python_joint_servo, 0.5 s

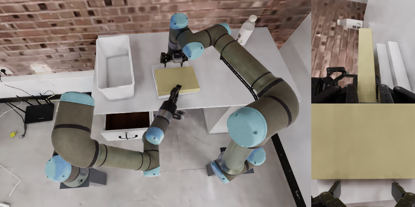R joints 112 -77 81 -97 -92 22, 506 -131 93, 6 1 -100, -3 100 0, 88. L joints -3 -63 112 -212 -28 -110, 342 -139 94, 86 -49 -16, -17 1 -98, 29. Camera -146 10 914, 45 -3 -89, -7 -100 -1
right.servo_j([1.959, -1.347, 1.411, -1.693, -1.599, 0.376])
right.gripper.move(0.088)
left.servo_j([-0.048, -1.094, 1.960, -3.695, -0.487, -1.924])
left.gripper.move(0.029)

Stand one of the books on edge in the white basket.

right.servo_j([1.959, -1.347, 1.372, -1.653, -1.598, 0.376])
left.servo_j([-0.047, -1.135, 1.953, -3.641, -0.490, -1.935])
left.gripper.move(0.000)
